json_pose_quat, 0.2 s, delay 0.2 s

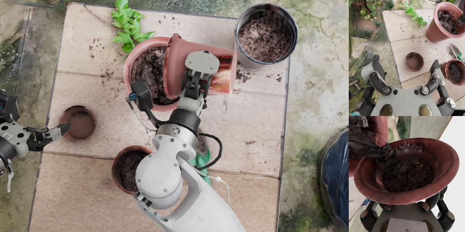R 493 -4 194, 93 -23 -29, 32 11 94, 109. L 372 321 118, 74 -33 -59, -25 -94 21, 120. Camera 294 41 891, 14 0 -99, 14 -99 1
{"right": {"position": [0.493, -0.004, 0.194], "rotation": [0.500, 0.584, 0.551, 0.324], "gripper": 0.109}, "left": {"position": [0.372, 0.321, 0.118], "rotation": [0.152, 0.889, -0.068, 0.426], "gripper": 0.120}}

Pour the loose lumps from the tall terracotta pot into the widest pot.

{"right": {"position": [0.496, 0.018, 0.212], "rotation": [0.574, 0.510, 0.593, 0.245], "gripper": 0.068}, "left": {"rotation": [0.152, 0.889, -0.068, 0.427]}}
